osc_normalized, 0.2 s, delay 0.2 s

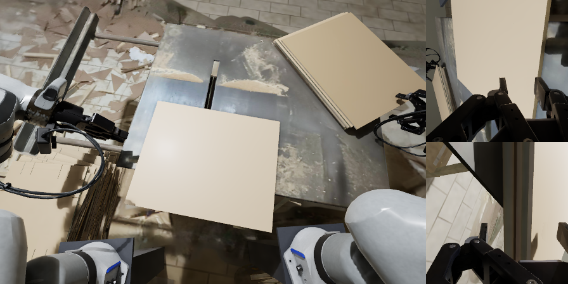R 443 -677 34, 71 45 -54, 51 20 84, 80. L 348 233 85, -20 -82 -54, 12 53 -84, 36. Camera 76 2 676, 38 -5 -92, -6 -100 3

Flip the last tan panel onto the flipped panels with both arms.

[0.015, 0.008, -0.033, 0.000, 0.000, 0.000, -0.83, 0.000, 0.000, 0.000, 0.000, 0.000, 0.000, 0.17]
